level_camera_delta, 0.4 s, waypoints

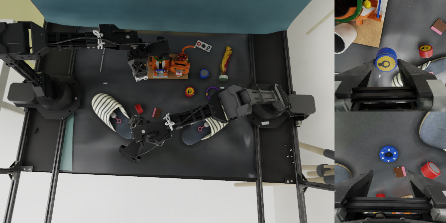R -55 872 136, 14 97 22, -84 0 54, 62. L -104 801 369, -1 100 -1, 23 0 -97, 41. Camera 943, 1 97 23, 100 -1 0

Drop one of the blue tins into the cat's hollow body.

R502501504501500499501 L536458533501499499488
